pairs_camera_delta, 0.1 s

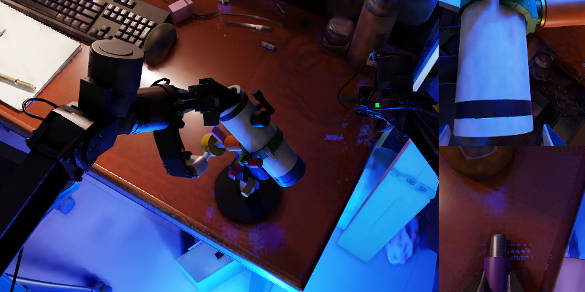R 332 -95 1022, 11 -14 98, 99 13 -9, 19. L -2 -68 691, 77 -16 61, -62 -3 78, 69. Camera 879, -3 -48 -88

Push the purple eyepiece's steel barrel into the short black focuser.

R: grip=-19 | L: position x=+0 y=+0 z=-1 rotation rx=+0.0 ry=+0.3 rz=+0.2 grip=+3
